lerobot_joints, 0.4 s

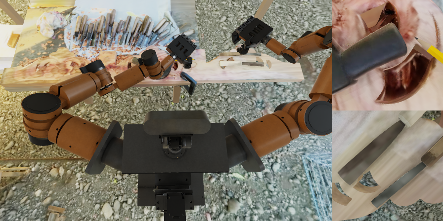R joints 20 38 82 78 -72 -70 12, 582 -422 96, 0 0 -100, -100 -3 0, 46, tips -97 -75 148, -100 -121 154, -77 -139 149, -37 -90 43, -19 -109 35. L joints -147 -100 -50 48 36 -22 128, 548 -109 14, 4 -1 -100, 99 -10 4, 10, tips -96 82 140, -83 96 139, -53 103 134, -37 90 43, -18 109 36. Camera -152 24 1037, 32 0 -95, -1 -100 -1
{"right_j1.pos": 20.0, "right_j2.pos": 37.6, "right_j3.pos": 82.5, "right_j4.pos": 77.7, "right_j5.pos": -72.0, "right_j6.pos": -69.9, "right_j7.pos": 11.8, "right_grip.pos": 31, "right_thumb_x.pos": -97.1, "right_thumb_y.pos": -75.1, "right_thumb_z.pos": 147.9, "right_index_x.pos": -99.8, "right_index_y.pos": -121.0, "right_index_z.pos": 154.1, "right_middle_x.pos": -76.7, "right_middle_y.pos": -138.8, "right_middle_z.pos": 149.4, "right_ring_x.pos": -37.1, "right_ring_y.pos": -90.4, "right_ring_z.pos": 43.2, "right_little_x.pos": -18.7, "right_little_y.pos": -108.9, "right_little_z.pos": 35.4, "left_j1.pos": -146.9, "left_j2.pos": -100.1, "left_j3.pos": -50.3, "left_j4.pos": 47.6, "left_j5.pos": 35.8, "left_j6.pos": -21.7, "left_j7.pos": 127.8, "left_grip.pos": 7, "left_thumb_x.pos": -96.0, "left_thumb_y.pos": 82.3, "left_thumb_z.pos": 140.4, "left_index_x.pos": -83.1, "left_index_y.pos": 95.8, "left_index_z.pos": 138.6, "left_middle_x.pos": -52.9, "left_middle_y.pos": 102.6, "left_middle_z.pos": 133.9, "left_ring_x.pos": -36.6, "left_ring_y.pos": 90.1, "left_ring_z.pos": 43.0, "left_little_x.pos": -17.7, "left_little_y.pos": 108.7, "left_little_z.pos": 36.2}

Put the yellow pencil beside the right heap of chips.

{"right_j1.pos": 20.0, "right_j2.pos": 37.6, "right_j3.pos": 82.5, "right_j4.pos": 77.7, "right_j5.pos": -72.0, "right_j6.pos": -69.9, "right_j7.pos": 11.8, "right_grip.pos": 30, "right_thumb_x.pos": -97.5, "right_thumb_y.pos": -75.7, "right_thumb_z.pos": 147.3, "right_index_x.pos": -100.2, "right_index_y.pos": -121.6, "right_index_z.pos": 154.3, "right_middle_x.pos": -77.0, "right_middle_y.pos": -139.3, "right_middle_z.pos": 149.4, "right_ring_x.pos": -37.1, "right_ring_y.pos": -90.4, "right_ring_z.pos": 43.4, "right_little_x.pos": -19.2, "right_little_y.pos": -109.2, "right_little_z.pos": 34.6, "left_j1.pos": -146.7, "left_j2.pos": -100.3, "left_j3.pos": -50.5, "left_j4.pos": 47.3, "left_j5.pos": 36.2, "left_j6.pos": -21.5, "left_j7.pos": 127.7, "left_grip.pos": 6, "left_thumb_x.pos": -96.7, "left_thumb_y.pos": 82.4, "left_thumb_z.pos": 140.4, "left_index_x.pos": -83.1, "left_index_y.pos": 96.0, "left_index_z.pos": 139.0, "left_middle_x.pos": -53.0, "left_middle_y.pos": 102.6, "left_middle_z.pos": 133.8, "left_ring_x.pos": -37.2, "left_ring_y.pos": 90.6, "left_ring_z.pos": 42.2, "left_little_x.pos": -18.0, "left_little_y.pos": 108.9, "left_little_z.pos": 35.7}
